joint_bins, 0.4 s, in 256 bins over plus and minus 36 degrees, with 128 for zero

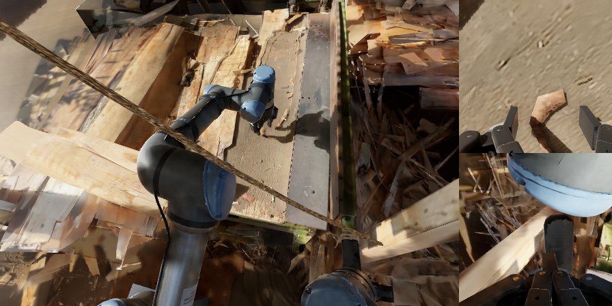R joints -39 -29 -135 -118 66 -130, 225 -329 246, 21 -40 -89, -1 91 -41, 0. L joints -98 -145 -56 -69 90 -60, 784 -31 21, 0 0 -100, 77 -63 0, 62. Camera 161 -121 861, 48 22 -85, 23 -97 -12

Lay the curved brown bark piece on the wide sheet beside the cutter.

128 128 128 128 128 128 0 128 127 127 129 128 128 181
